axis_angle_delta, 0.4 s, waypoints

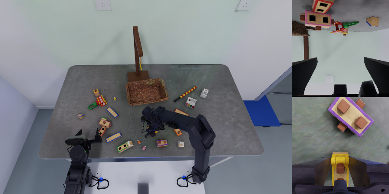R 258 -80 24, -1 1 -100, -66 75 1, 31. L 242 301 122, 98 2 -22, -3 100 -3, 88. Camera -92 -8 955, 56 -2 -83, -3 -100 1

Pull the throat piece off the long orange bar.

right position: 0.1 0.0 -0.2; rotation: 0.32 0.93 -0.20 0.3; gripper: 4.6
left position: 0.0 0.0 0.0
